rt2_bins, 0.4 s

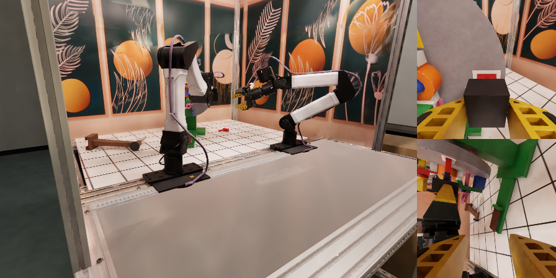R 215 -144 206, 70 60 -39, -6 -49 -87, 45. L 325 -48 244, 82 -56 -2, -56 -83 1, 38. Camera -667 608 328, 80 -54 -26, -55 -83 0

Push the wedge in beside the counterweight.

0 128 128 128 128 128 128 129 135 123 128 128 128 128 182
